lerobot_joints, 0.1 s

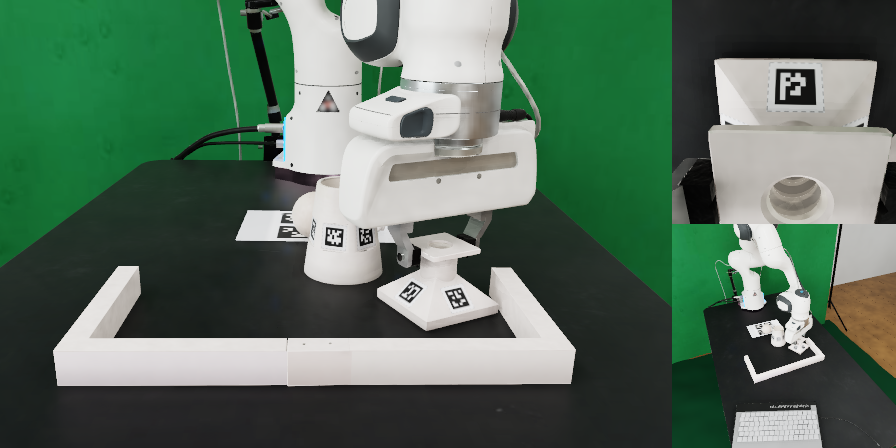R joints -9 29 16 -130 -22 157 44, 519 87 59, 0 0 -100, -43 90 0, 54. Camera 1092 -43 265, -95 5 -30, 5 100 2
{"j1.pos": -9.5, "j2.pos": 28.7, "j3.pos": 16.4, "j4.pos": -129.9, "j5.pos": -22.1, "j6.pos": 157.0, "j7.pos": 43.7, "grip.pos": 68}

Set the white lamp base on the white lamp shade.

{"j1.pos": -11.8, "j2.pos": 23.3, "j3.pos": 19.4, "j4.pos": -131.5, "j5.pos": -18.4, "j6.pos": 153.2, "j7.pos": 41.0, "grip.pos": 16}
